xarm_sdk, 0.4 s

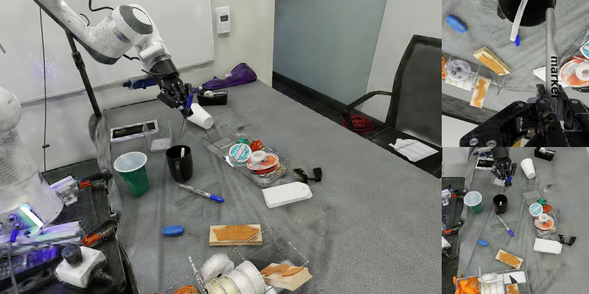R 479 -1 230, 18 -61 -77, 88 45 -15, 13. Camera 246 -734 615, 34 75 -56, 89 -46 -7
arm.set_servo_cartesian([479.0, -0.5, 230.3, -168.7, 38.3, 124.4])
arm.set_gripper_position(130)

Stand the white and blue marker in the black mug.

arm.set_servo_cartesian([441.3, -10.9, 241.2, -174.5, 44.1, 112.3])
arm.set_gripper_position(1)
